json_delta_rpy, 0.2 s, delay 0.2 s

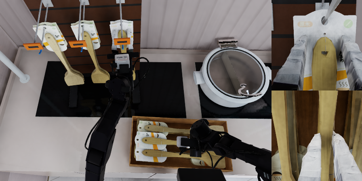R 252 -58 90, 16 39 -91, 99 -4 16, 16. L 534 225 495, 81 9 58, 11 -99 0, 41. Camera 72 161 1042, 42 2 -91, 3 -100 0

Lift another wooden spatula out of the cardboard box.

{"right": {"position": {"x": 0.2, "y": 0.0, "z": 10.3}, "rotation": {"roll": 0.1, "pitch": -0.1, "yaw": 0.0}, "grip": 0.00}, "left": {"position": {"x": -21.4, "y": -2.4, "z": -1.5}, "rotation": {"roll": -0.1, "pitch": 1.4, "yaw": -0.2}, "grip": 0.43}}
